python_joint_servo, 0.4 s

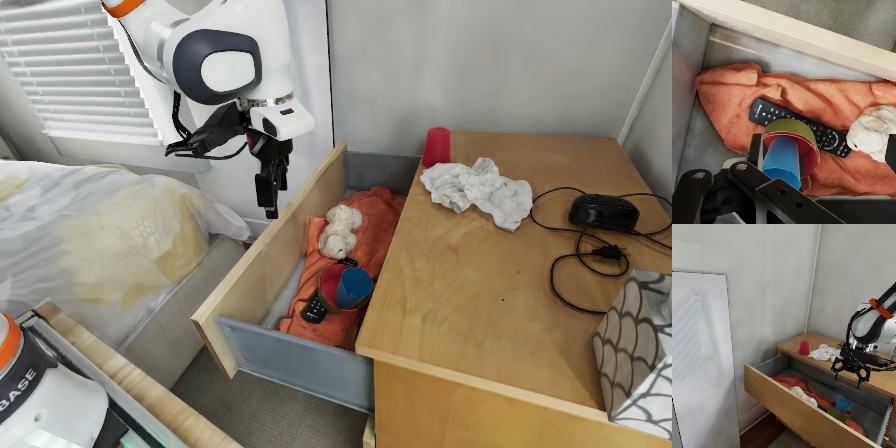R joints -1 5 -2 -147 15 151 46, 446 -9 78, -1 13 -99, 89 46 5, 88. Camera 59 -421 423, 65 47 -59, 53 -85 -9
arm.servo_j([-0.015, 0.094, -0.036, -2.562, 0.263, 2.637, 0.794])
arm.gripper.move(0.088)

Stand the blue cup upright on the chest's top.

arm.servo_j([-0.004, 0.263, -0.101, -2.488, 0.206, 2.749, 1.030])
